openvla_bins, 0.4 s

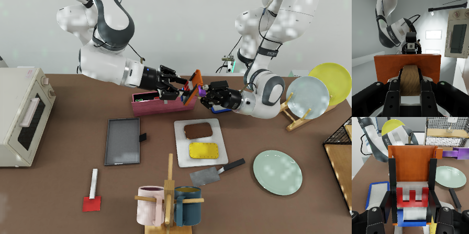R 32 -102 840, 92 17 36, 8 80 -59, 54. L 77 -92 855, -91 -18 -37, -40 59 70, 25. Camera 894, 3 -59 -81

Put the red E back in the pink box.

128 129 128 128 128 128 156 128 128 128 128 128 128 1
